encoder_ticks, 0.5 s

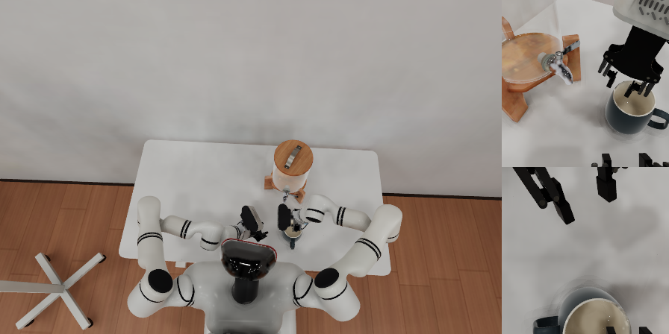R joints 45 69 -147 -110 63 62 -16, 283 -196 104, 13 9 -99, 99 -7 12, 30. L joints -59 -95 155 121 -30 -61 -52, 240 -59 152, 26 -51 -82, -89 -45 0, 36. Camera -20 -36 1354, 41 2 -91, 0 -100 -2
2565,2836,371,796,2767,2758,1864,30,1380,966,3806,3422,1705,1352,1460,36

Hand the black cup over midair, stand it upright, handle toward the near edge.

2571,2774,431,730,2823,2807,1868,30,1380,966,3806,3422,1705,1352,1460,36
